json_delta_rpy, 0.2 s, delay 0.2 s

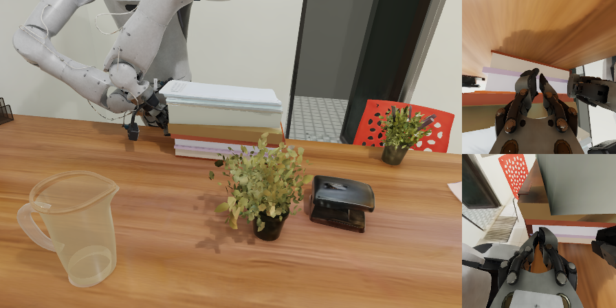R 122 161 51, -9 97 -24, 100 9 0, 0. L 229 150 52, -24 51 -82, -86 -50 -6, 0. Camera 1110 466 498, -86 -12 -50, -16 99 4

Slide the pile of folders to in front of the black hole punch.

{"right": {"position": {"x": 0.1, "y": 4.4, "z": 0.2}}, "left": {"position": {"x": 0.1, "y": 4.3, "z": 0.5}}}
